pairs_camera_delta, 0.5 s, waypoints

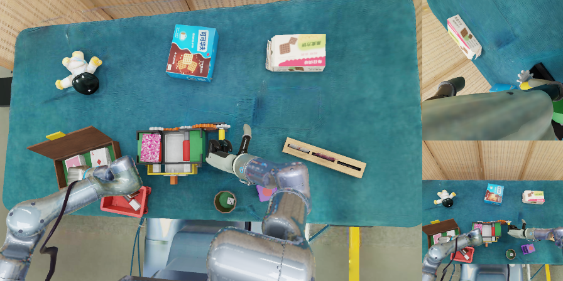R 69 -11 772, 34 -72 61, -47 43 77, 95, tips -10 81 136, -17 164 137, -25 92 89, -46 87 89, -60 89 72. L -380 94 928, 12 -45 88, -98 11 19, 71, tips 31 86 126, 47 152 135, 43 85 81, 56 87 66, 71 88 55. Camera 906, -19 -10 -98

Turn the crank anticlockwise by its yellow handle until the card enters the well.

R: position x=+5 y=-5 z=+7 rotation rx=-0.1 ry=+0.1 rz=-0.2 grip=+7 thumb thumb_x=+0 thumb_y=+0 thumb_z=+0 index index_x=+0 index_y=+0 index_z=+0 middle middle_x=+0 middle_y=+0 middle_z=+0 | L: rotation rx=+0.1 ry=+0.0 rz=-0.1 grip=+6 thumb thumb_x=+0 thumb_y=+1 thumb_z=-1 index index_x=+0 index_y=+0 index_z=+0
